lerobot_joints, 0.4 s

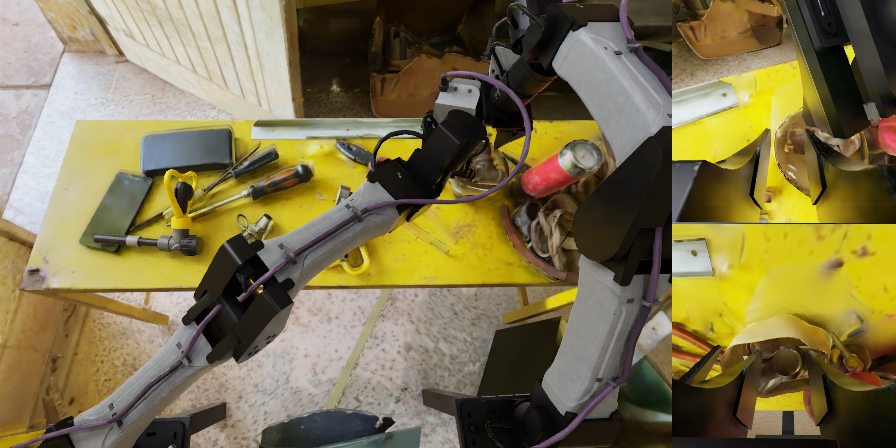R joints -1 135 124 -67 0 2, 476 -318 73, 22 0 -98, -5 -100 -1, 46. L joints -54 162 147 -7 -17 -24, 464 -259 73, 76 -54 -36, -46 -84 27, 34. Camera 96 -5 613, 38 -4 -92, -5 -100 3
{"right_j1.pos": -0.9, "right_j2.pos": 134.6, "right_j3.pos": 123.7, "right_j4.pos": -66.7, "right_j5.pos": -0.1, "right_j6.pos": 1.7, "right_grip.pos": 53, "left_j1.pos": -53.5, "left_j2.pos": 161.9, "left_j3.pos": 146.8, "left_j4.pos": -6.9, "left_j5.pos": -17.4, "left_j6.pos": -23.7, "left_grip.pos": 39}

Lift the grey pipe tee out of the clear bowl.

{"right_j1.pos": -0.8, "right_j2.pos": 135.0, "right_j3.pos": 123.9, "right_j4.pos": -67.0, "right_j5.pos": 0.1, "right_j6.pos": 2.2, "right_grip.pos": 53, "left_j1.pos": -53.3, "left_j2.pos": 162.2, "left_j3.pos": 146.5, "left_j4.pos": -8.3, "left_j5.pos": -17.9, "left_j6.pos": -23.4, "left_grip.pos": 39}
